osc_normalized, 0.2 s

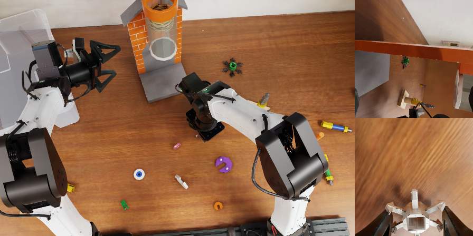R 316 -76 28, 2 0 -100, -84 -54 -2, 45. L 492 170 172, 49 -80 -33, 17 -29 94, 99. Camera 23 29 893, 37 -3 -93, -8 -100 0

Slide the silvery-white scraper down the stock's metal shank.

[-0.001, 0.002, -0.002, 0.000, 0.000, 0.000, 0.12, 0.000, 0.000, 0.000, 0.000, 0.000, 0.000, -0.99]
